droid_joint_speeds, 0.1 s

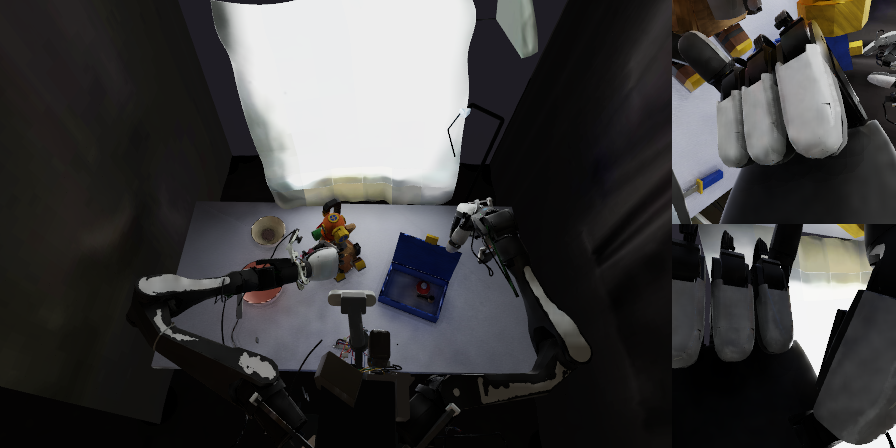R joints 15 -44 67 -23 -57 -26, 438 -290 217, -12 65 -75, -88 29 38, 46, tips 32 109 76, 35 38 82, 22 77 10, 38 76 -3, 52 74 -17. L joints 36 -49 44 -135 20 -94, 416 98 143, 34 5 -94, 15 -99 0, 8, tips 33 -86 71, 34 -50 73, 21 -71 12, 36 -70 -1, 51 -70 -13. Camera -127 9 1200, 53 3 -85, 4 -100 -2

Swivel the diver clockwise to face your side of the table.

[0.00, 0.00, 0.00, 0.00, 0.00, 0.00, 0.56, 0.000, 0.000, 0.000, 0.000, 0.000, 0.000, 0.000, 0.000, 0.000, 0.000, 0.000, 0.000, 0.000, 0.000, 0.000, 0.01, 0.01, 0.40, 1.20, 0.60, -0.99, 0.94, 0.000, 0.000, 0.000, 0.000, 0.000, 0.000, 0.000, 0.000, 0.000, 0.000, 0.000, 0.000, 0.000, 0.000, 0.000]
